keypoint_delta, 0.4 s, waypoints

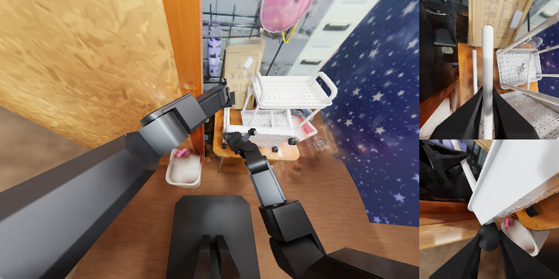R 90 516 314, -46 49 74, 45 85 -28, 31. L 109 487 514, 36 82 44, 93 -33 -14, 15. Base. Camera 720, 0 87 50, 100 0 0

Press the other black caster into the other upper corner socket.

R500499499490474510514520497 L503502498488506499516496495 B500500500
